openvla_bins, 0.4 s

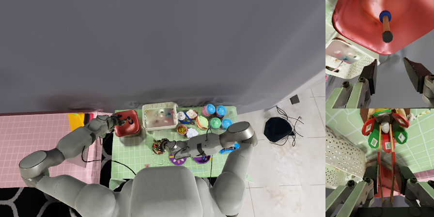R -42 242 1363, -49 3 87, -49 82 -30, 27. L -266 62 1353, 31 -15 94, -84 -49 20, 41. Camera 1486, -1 -36 -93

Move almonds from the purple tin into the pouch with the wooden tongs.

128 128 129 128 127 127 107 128 128 128 128 128 128 106
